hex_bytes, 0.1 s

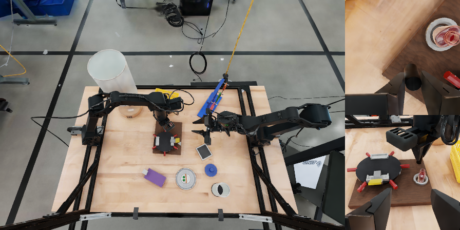R 108 800 295, -89 43 12, 12 -1 99, 39. L -69 877 356, -1 100 0, 59 0 -81, 14. Camera 932, -1 91 41, 100 1 0

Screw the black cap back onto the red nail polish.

8008008008008008007FA7F97FD7A4806801726FFF
